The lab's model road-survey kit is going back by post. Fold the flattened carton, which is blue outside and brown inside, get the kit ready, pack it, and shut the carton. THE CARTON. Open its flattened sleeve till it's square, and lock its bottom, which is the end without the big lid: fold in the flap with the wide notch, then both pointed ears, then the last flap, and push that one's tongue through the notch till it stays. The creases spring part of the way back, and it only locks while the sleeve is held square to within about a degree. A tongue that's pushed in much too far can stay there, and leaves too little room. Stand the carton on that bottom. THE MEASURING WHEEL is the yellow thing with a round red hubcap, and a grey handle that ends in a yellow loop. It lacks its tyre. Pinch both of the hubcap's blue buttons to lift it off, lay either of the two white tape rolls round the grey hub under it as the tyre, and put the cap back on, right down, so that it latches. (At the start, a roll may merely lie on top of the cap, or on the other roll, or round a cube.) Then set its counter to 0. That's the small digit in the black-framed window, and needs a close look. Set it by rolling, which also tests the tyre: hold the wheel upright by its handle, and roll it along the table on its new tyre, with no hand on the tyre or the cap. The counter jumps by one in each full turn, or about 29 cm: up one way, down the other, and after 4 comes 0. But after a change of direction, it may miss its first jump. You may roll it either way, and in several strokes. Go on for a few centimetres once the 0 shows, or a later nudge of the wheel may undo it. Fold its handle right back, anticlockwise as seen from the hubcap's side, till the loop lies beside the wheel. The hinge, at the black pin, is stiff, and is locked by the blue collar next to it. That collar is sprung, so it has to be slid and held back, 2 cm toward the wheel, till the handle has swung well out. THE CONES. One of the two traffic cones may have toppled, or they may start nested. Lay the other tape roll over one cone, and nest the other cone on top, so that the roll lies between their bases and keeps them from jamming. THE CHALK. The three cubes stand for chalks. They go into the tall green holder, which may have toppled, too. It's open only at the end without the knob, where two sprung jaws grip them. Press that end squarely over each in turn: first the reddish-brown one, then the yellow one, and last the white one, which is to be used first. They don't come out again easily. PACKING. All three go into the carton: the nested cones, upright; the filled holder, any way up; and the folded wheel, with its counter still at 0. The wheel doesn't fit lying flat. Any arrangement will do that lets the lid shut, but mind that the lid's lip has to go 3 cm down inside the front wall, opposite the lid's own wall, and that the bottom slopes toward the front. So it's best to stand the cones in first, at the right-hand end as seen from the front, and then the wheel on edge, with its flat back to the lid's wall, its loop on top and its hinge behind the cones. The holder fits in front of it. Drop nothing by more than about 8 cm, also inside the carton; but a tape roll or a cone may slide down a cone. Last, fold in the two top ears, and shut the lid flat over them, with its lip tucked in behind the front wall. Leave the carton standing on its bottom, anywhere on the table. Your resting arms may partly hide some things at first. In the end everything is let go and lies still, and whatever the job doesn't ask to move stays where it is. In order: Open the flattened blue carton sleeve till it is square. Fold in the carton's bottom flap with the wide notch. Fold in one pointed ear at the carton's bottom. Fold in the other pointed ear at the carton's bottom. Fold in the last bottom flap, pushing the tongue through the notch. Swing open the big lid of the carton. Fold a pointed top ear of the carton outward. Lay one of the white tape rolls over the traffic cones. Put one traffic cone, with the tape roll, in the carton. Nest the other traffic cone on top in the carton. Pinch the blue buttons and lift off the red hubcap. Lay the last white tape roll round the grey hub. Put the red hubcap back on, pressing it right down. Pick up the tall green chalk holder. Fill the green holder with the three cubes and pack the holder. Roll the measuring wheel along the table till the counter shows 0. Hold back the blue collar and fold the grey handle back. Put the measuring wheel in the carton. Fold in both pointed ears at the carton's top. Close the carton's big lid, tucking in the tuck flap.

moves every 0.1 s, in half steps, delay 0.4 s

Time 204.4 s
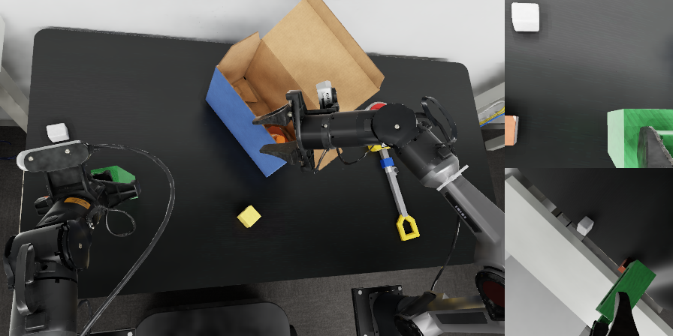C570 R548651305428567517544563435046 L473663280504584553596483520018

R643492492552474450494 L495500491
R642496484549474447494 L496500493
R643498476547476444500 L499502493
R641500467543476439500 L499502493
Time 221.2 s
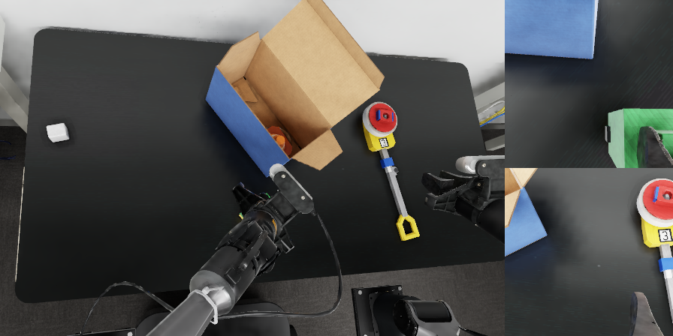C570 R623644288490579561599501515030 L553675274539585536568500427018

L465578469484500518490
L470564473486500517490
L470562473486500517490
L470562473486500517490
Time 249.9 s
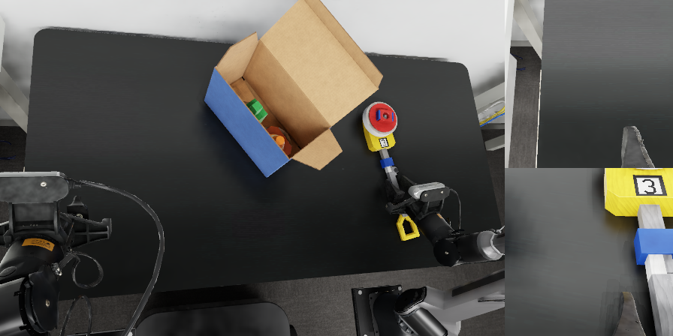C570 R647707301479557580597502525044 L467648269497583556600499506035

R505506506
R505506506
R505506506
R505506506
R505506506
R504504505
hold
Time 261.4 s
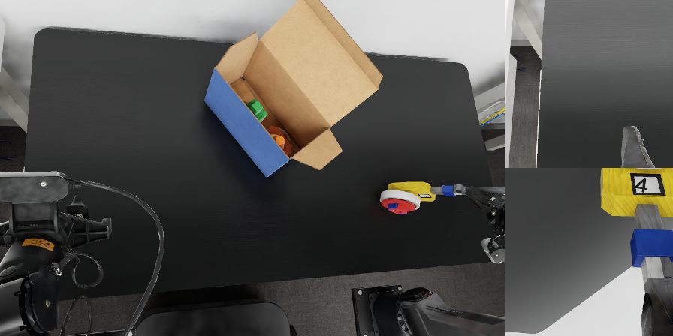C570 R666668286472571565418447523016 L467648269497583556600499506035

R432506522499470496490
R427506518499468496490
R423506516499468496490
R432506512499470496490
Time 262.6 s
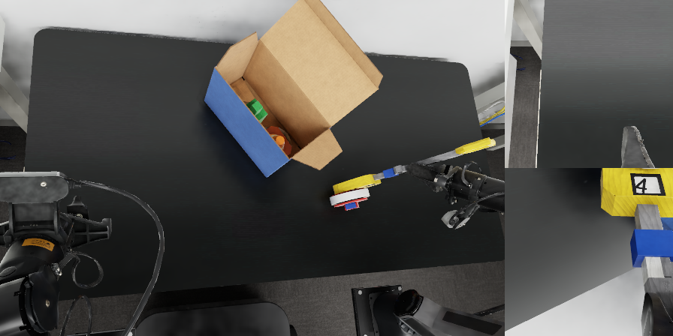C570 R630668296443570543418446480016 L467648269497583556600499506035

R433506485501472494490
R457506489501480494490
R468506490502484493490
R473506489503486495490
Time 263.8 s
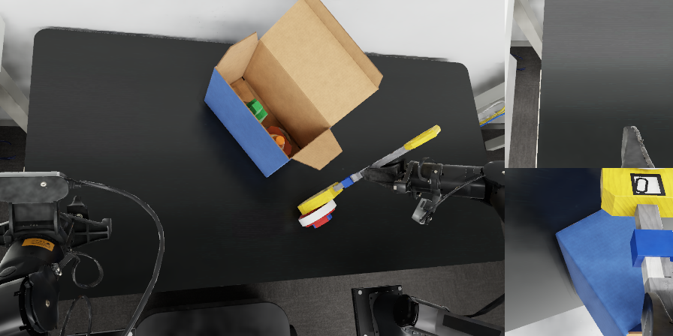C570 R605669292432570521430446453016 L467648269497583556600499506035

R496506498502496496490
R502506499503498495490
R502506499503498495490
R503506500503498495490
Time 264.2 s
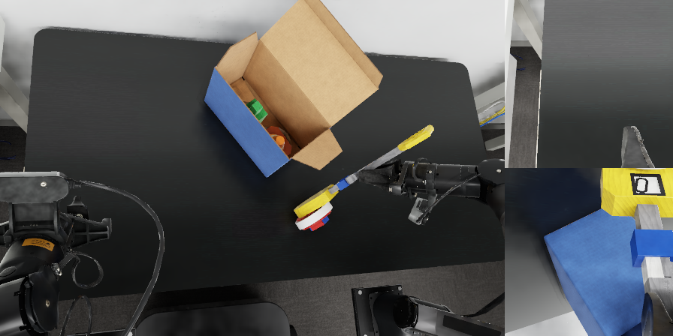C570 R602669291431570518432446450016 L467648269497583556600499506035

R503506500
R503506500
R503506500
R503506500
R503506500
R504504502
R506504501
R506504501
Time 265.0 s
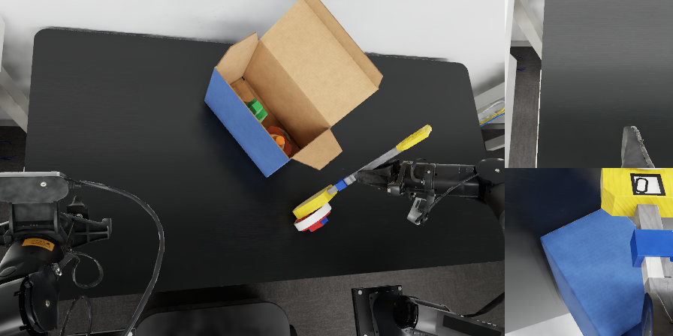C570 R601669291431570517433446449016 L467648269497583556600499506035

R506504501
R477504488500488497490
R450504474500476497490
R449504472500476497490
R445506467500474497490
R444506463500472497490
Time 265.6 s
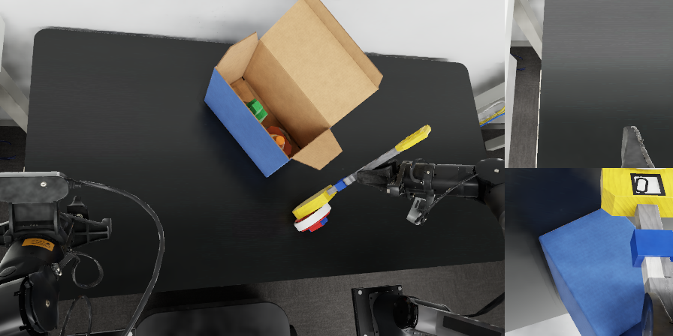C570 R600668291431571517433447448016 L467648269497583556600499506035

R448506465500474497490
R458506467500478497490
R467506473500482497490
R473504476500484497490
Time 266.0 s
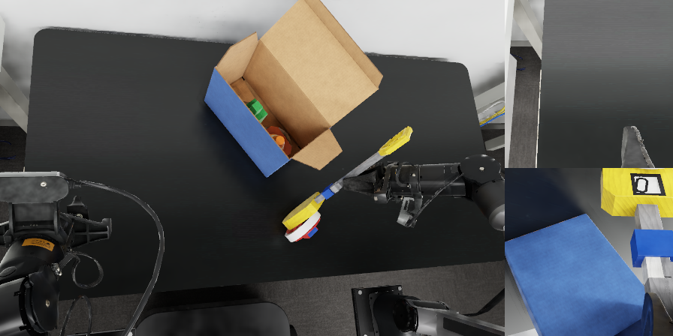C570 R590668286429571506442447438016 L467648269497583556600499506035

R478504479500486497490
R483504483500488497490
R487504487500490497490
R492504491500494497490
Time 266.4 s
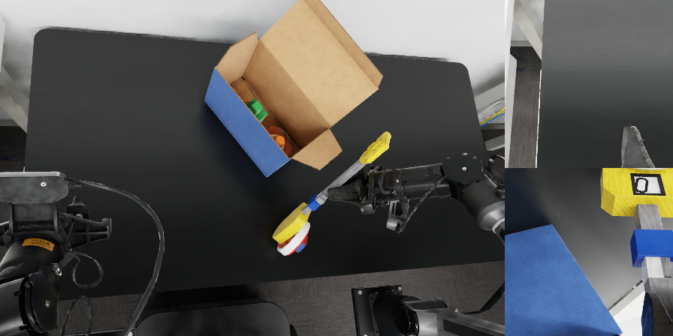C570 R583668281429571499449448432016 L467648269497583556600499506035

R492496491500494497490
R491490492500494497490
R495490494
R497492497
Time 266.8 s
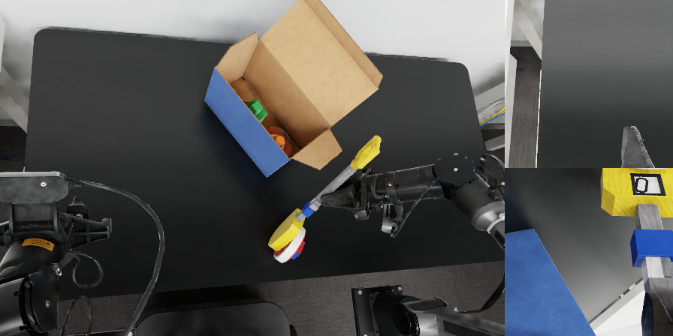C570 R580668278430571495453448429016 L467648269497583556600499506035

R502494499
R502494499
R502494499
R502494499
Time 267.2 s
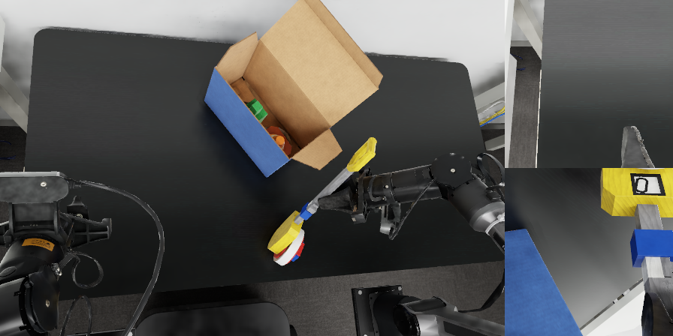C570 R579668277431572493455449427016 L467648269497583556600499506035

R502494499
R502494499
R500494497
R500496497
R497496497
R497496497
R497496497
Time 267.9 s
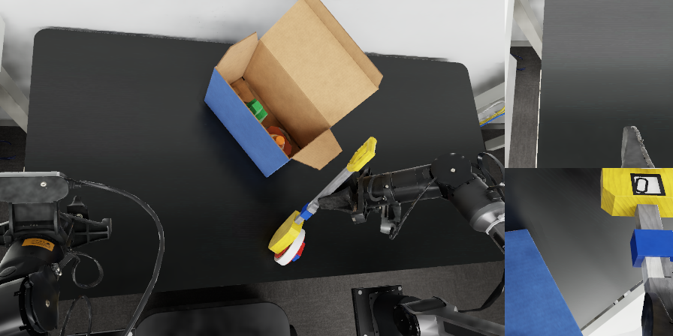C570 R579668277431572493454450427016 L467648269497583556600499506035

R497496497
R497496497
R497496497
R499496498
R499496498
R497496500
hold
R498496501
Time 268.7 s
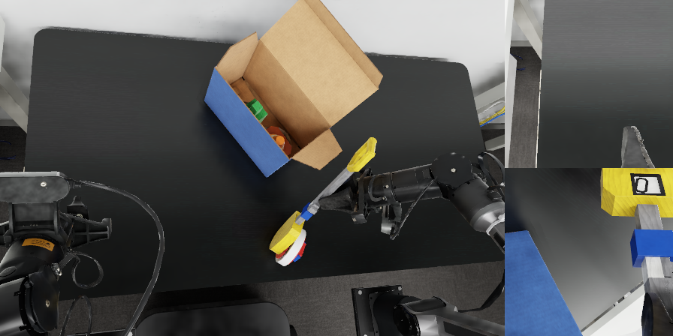C570 R579668277432573493454450427016 L467648269497583556600499506035

R506468482504496502490
R514440463507492502490
R497426430521478501490
R474424408533464499490
R463426404545458502490
R462426407549456504490
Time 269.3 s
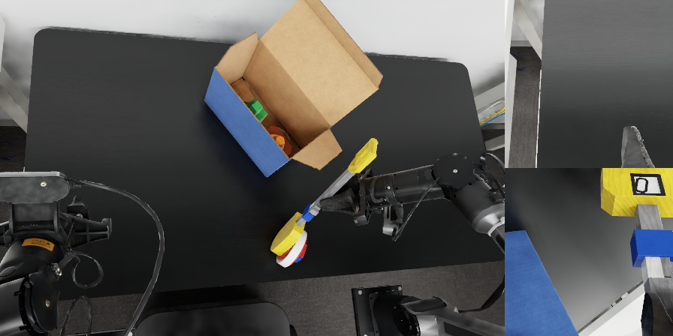C570 R580666276432573492456451425016 L467648269497583556600499506035

R470422429555462507490
R474418449560466510490
R472408479567470515490
R472400500571474520490
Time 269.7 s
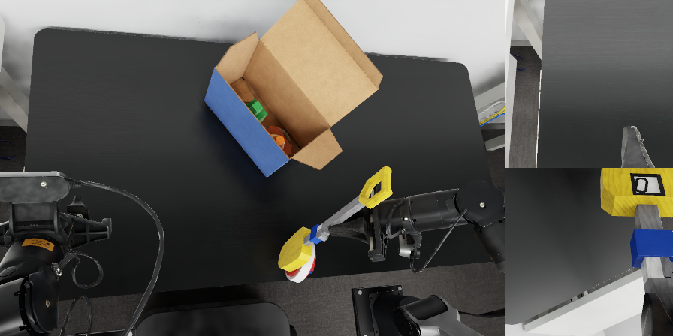C570 R576653262434574494472468410016 L467648269497583556600499506035

R465392524574478524490
R461386537576480526490
R452384552578484526490
R447382561581486527490
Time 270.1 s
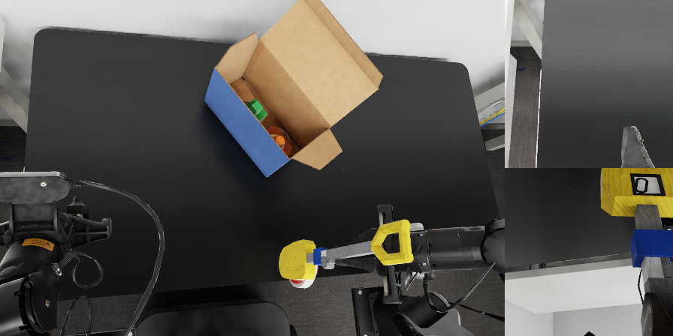C570 R573641251432573500495495400016 L467648269497583556600499506035

R435392579583486525490
R423404592581488524490
R409438603579490518490
R397468608577492512490
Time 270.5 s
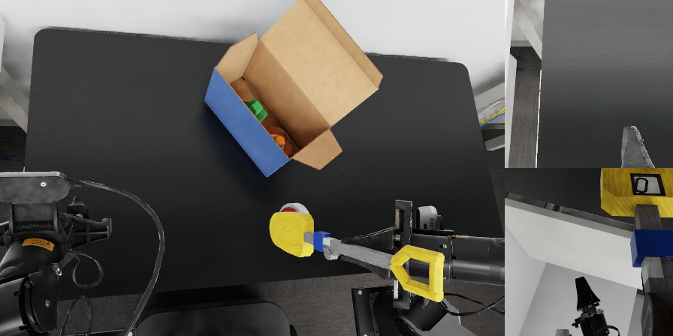C570 R567626254423562515507531405016 L467648269497583556600499506035

R398508599568494504490
R403528590563496498490
R413554577558496492490
R421576565554496484490
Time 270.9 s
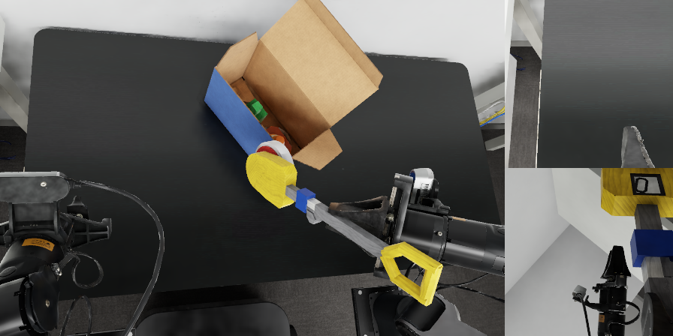C570 R553617268416547529513568428016 L467648269497583556600499506035

R432590553553496480490
R441596545553496477490
R452600536555494473490
R458604531558490470490
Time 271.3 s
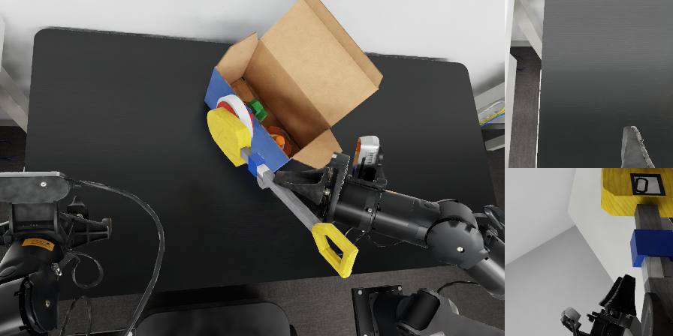C570 R540627277417544534522582447016 L467648269497583556600499506035

R465606524560486466490
R470606520565482462490
R476598515569476461490
R480590514569474461490
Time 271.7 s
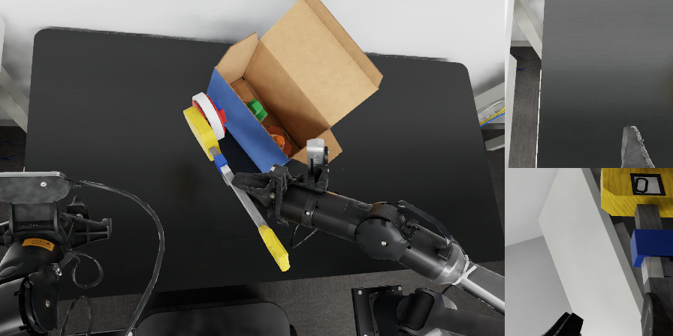C570 R530650280423551538541585468016 L467648269497583556600499506035

R485578513569472464490
R485570510570470463490
R484560508572466465490
R484554505570464466490
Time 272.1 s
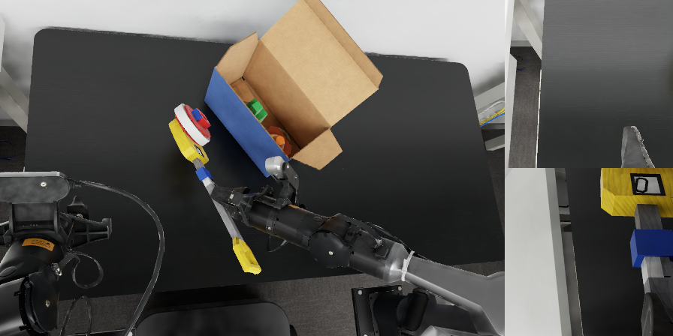C570 R526671279430559541564577498016 L467648269497583556600499506035

R485546507570462469490
R484540505570460469490
R480534504570456471490
R477530501571456473490
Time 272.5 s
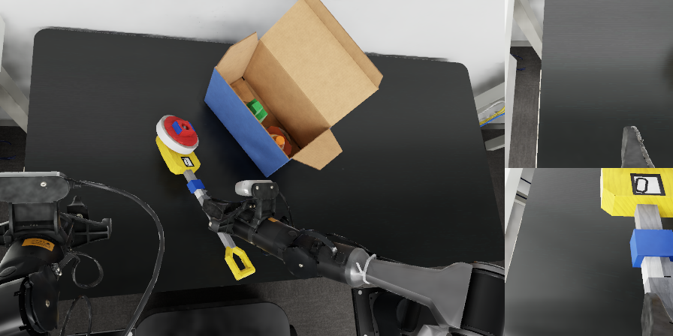C570 R525685277435562543575560528016 L467648269497583556600499506035

R476528499566458477490
R476526499562460481490
R480520504546472490490
R482518510533484499490
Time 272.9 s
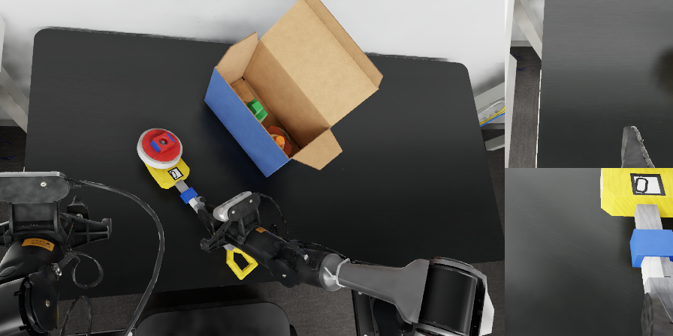C570 R523696274437563545574532559016 L467648269497583556600499506035

R486514514522492505490
R487520513516496507490
R489514509512498505490
R492506506509498505490
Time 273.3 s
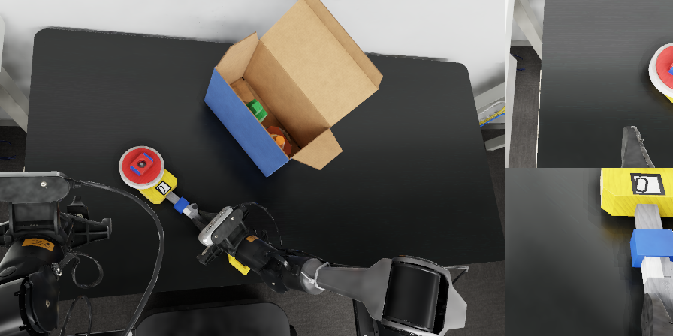C570 R521705272436562546562507578016 L467648269497583556600499506035

R497502505507498502490
R497500505505498503490
R497500503507498502525
R497500503507498502525
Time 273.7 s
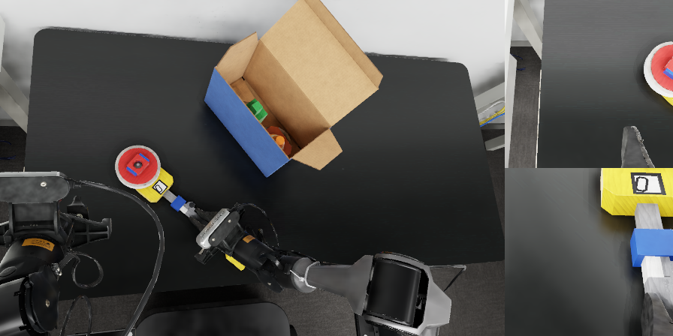C570 R520708273434558548560503580016 L467648269497583556600499506035

R497500503507498502520
R497498505507498502500
R497496505507498502500
R497496505507498502500
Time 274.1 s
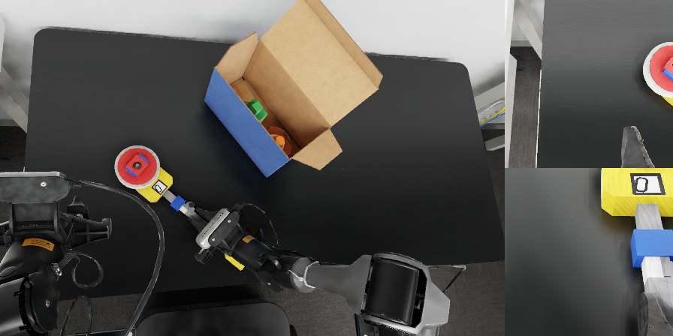C570 R520708273434557548561503580028 L467648269497583556600499506035

R495496504507498502500
R495496504507498502500
R497496503507498502500
R498496504507498502500
R498498504507498502500
R498496504507500502500
R498496504507500502500
R498496504507500502500
R499498506507500502500
R499496506507500502500
R498496507505500503500
R498498507507500502500
R499498506507500502500
R499496506507500502500
R499464506507500502500
R501430507507500502500
R481412508488496505488 L520526518490486488507
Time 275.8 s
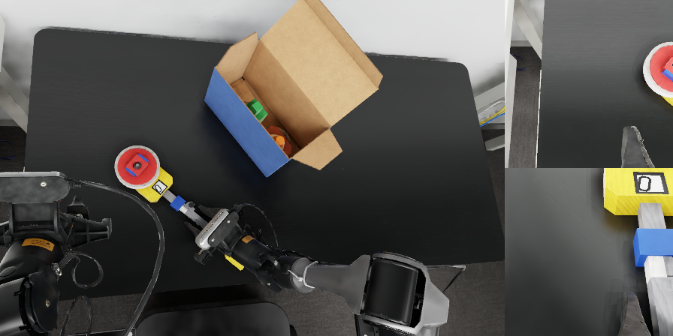C570 R520709273433557548560503580040 L467648269497583556600499506035

R465412508471492506488 L540554537480472475507
R474448490454494494482 L558576548472458469506
R490478472446496485488 L566588552466454471500
R522504451446496469486 L572590547467452478500
R546518442449498459491 L575584542472454484500
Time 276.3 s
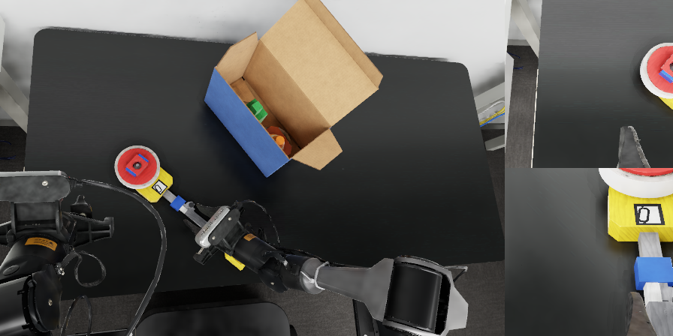C570 R517699273432558544559508580032 L469649270498583555600496509040

R572516446458500449487 L578586532475454492500
R589510458467504441492 L580586525479456496500
R603506468476508437500 L582586518481456502505
R609506473481512436500 L583588513484458505505
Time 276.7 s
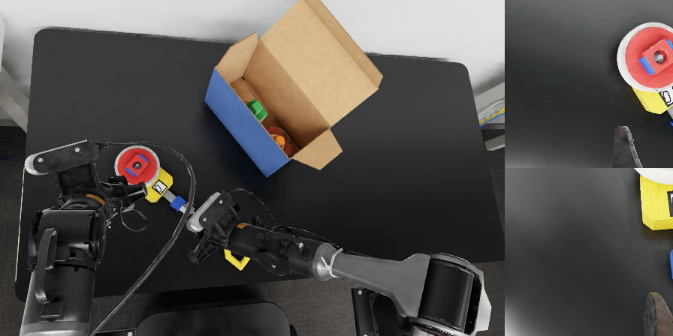C570 R516696267438575522559527576010 L480664277501593537593485535044

R610510464485516435500 L583588504489460509500
R608512455486518436500 L583588497493460511500
R570508466494512458500 L582588490496462514500
R533504483498506478500 L581588483499464514500
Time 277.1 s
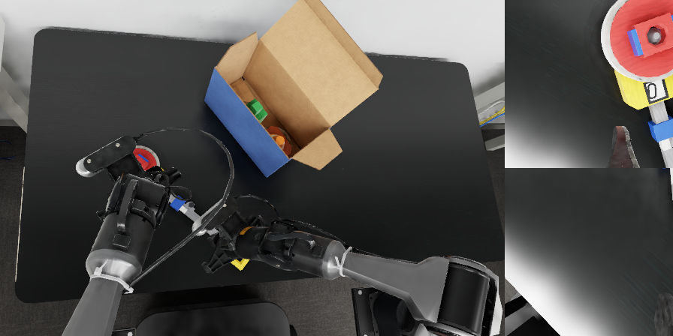C570 R533698259472596504571518568000 L496680281494597523579490560049

R506504498 L554560487502476512500
R497504503 L523530494502488506500
R497506503 L504508502501496504500
R497506503 L498502504
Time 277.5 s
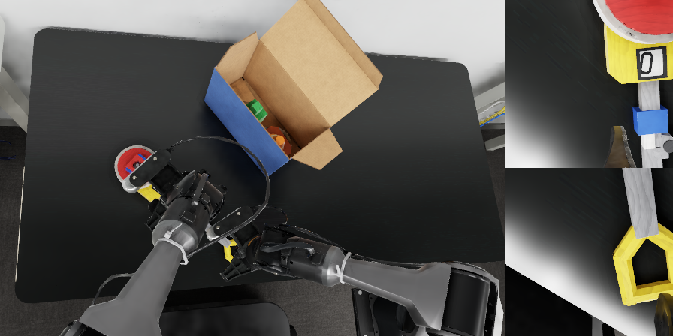C570 R546698253499600499580502561000 L508693279485597517567497574049

R498506504 L497502503
R497506503 L494504499
R497506503 L493504498
R497506503 L492504499
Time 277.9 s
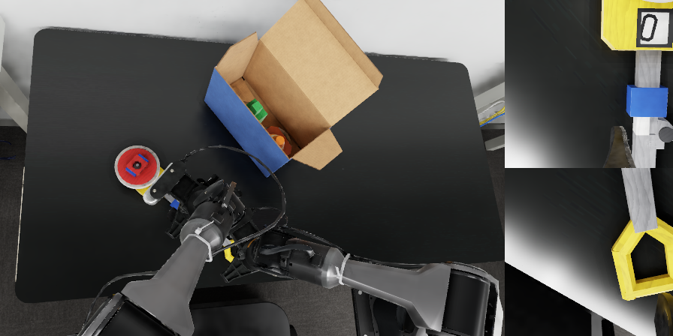C570 R546698253500600499580501560000 L514698278482597517561497579049

R497506503 L493504498
R496506501 L493504498
R496504501 L493504498
R498504501 L492504499
L493504498
R498502501 L493504498
R498502501 L493504498
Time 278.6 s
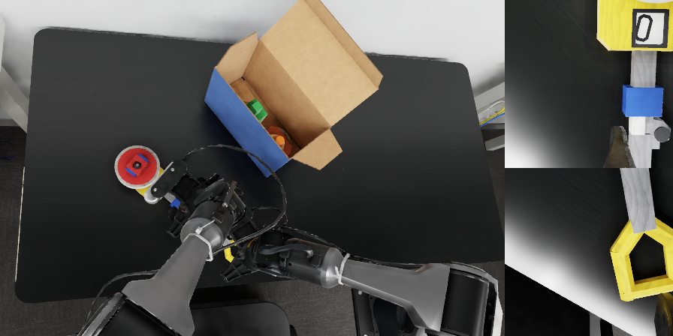C570 R546698253500600499580500560000 L514698278482597517561497579049

L493502498
L493502498
R498504501 L493502498
L494502499
L493502498
L496502498
L496502498
L496502498
L496502498
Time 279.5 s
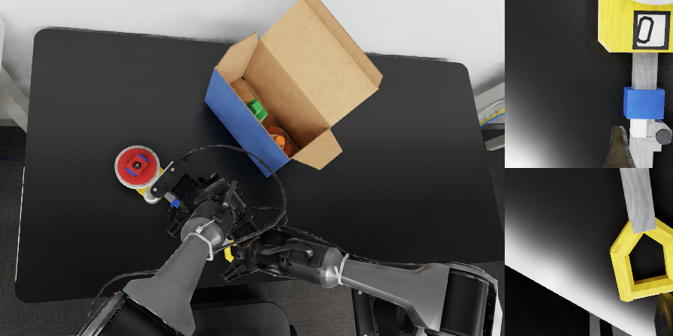C570 R546698253500600499580500560000 L513699279482597517561497579049

L496502498
L496500498
hold
hold
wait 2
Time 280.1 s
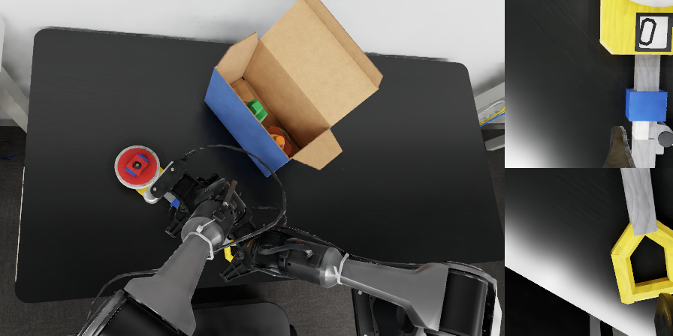C570 R546699253500600499580500561000 L513699278481597517561498579049

R498514504 L498526507
R495528507 L497546513
R495528507 L497548515
R498530507 L496546514
R498528507 L493540511
R499528506 L489538506
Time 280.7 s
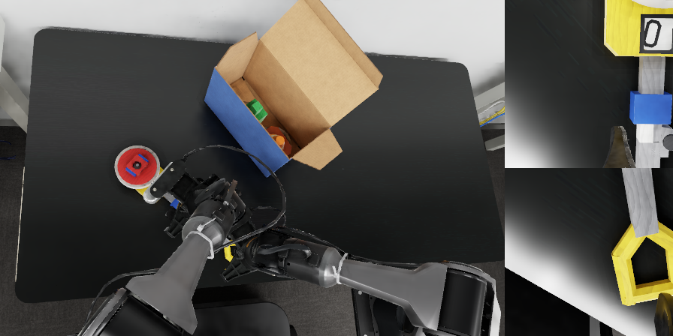C570 R545700253500600499579500561000 L512700278479597516561500579049

R501522504 L493532504
R501518504 L494520502
R503518503 L497512500
R503518503 L497506500
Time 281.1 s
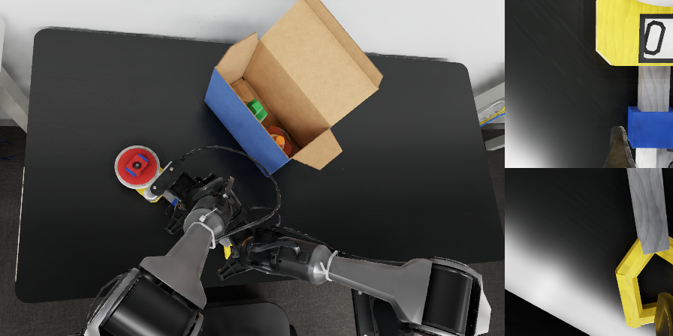C570 R545705254500600499579500561000 L512707281480597516561500579049

R501518502 L497506500
R501518502 L499504498
R501516502 L499504498
R501510502 L499504498
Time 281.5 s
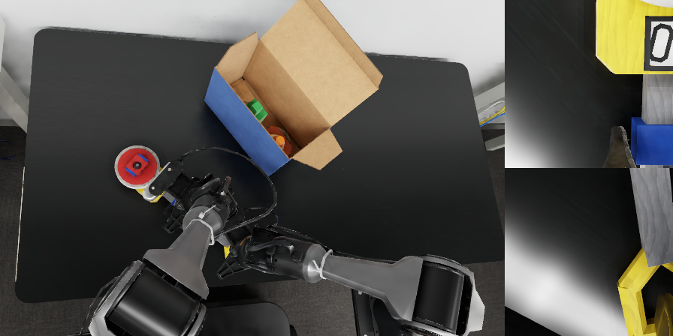C570 R545708254500600499579500561000 L512710281480596517561499579049

R503504503 L499504498
L499504498
L499504498
L497504500
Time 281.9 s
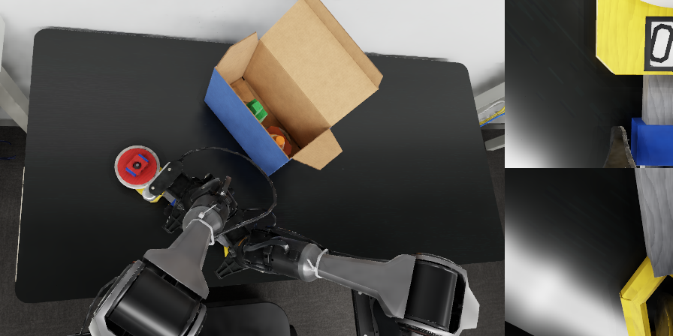C570 R544711254500600500579500561000 L512710281480596517561499579049

hold
hold
hold
hold
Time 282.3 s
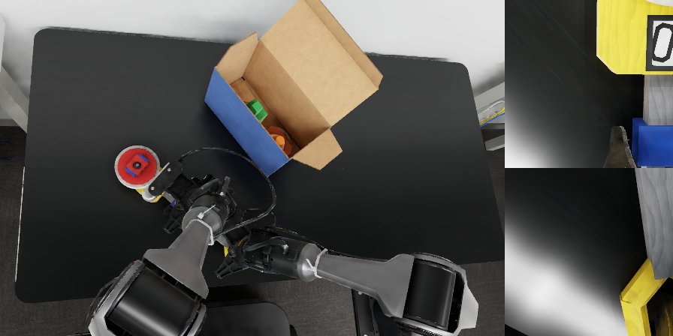C570 R545711254500600500579500561000 L512710281480597517561499579049

hold
L499500498500500500460
L502500499500500500460
L500500500500500500465
L501498502500500500474
L501498502502500499474
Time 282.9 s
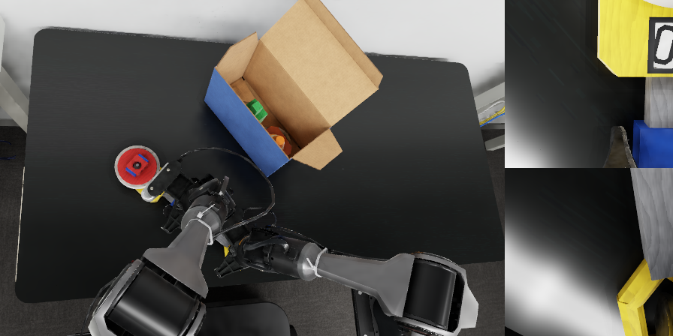C570 R545711254500600499579500561000 L511711281480597517561499579035

L501498502502500499474
R506500495 L494498508
R512500490 L483498514
R515500487 L474498519
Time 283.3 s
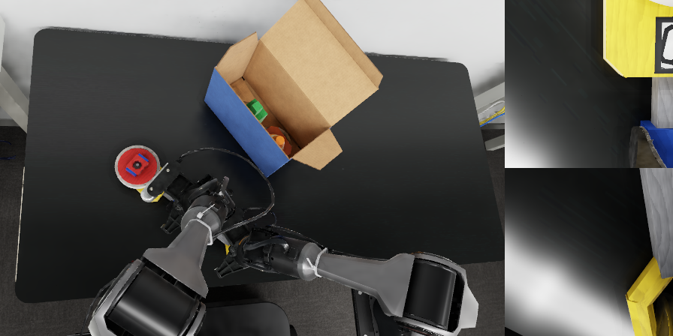C570 R545711254500600499579500561000 L511711281480597516561499579027

R517496486 L469498523
R519496485 L469498523
R522498482 L469498525
R520498484 L478498521
R520500484 L484498515
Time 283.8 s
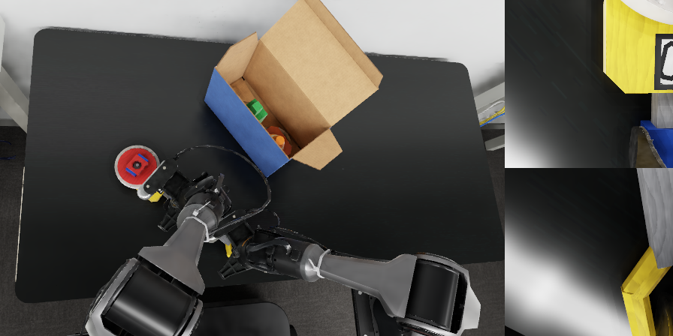C570 R547712254500600500579500561000 L509711282480597517561499579027

R524504483496500493500 L487498513
R524504483497500490500 L489498512
R524504483497500490500 L489498512
R526504481495500488500 L489498512
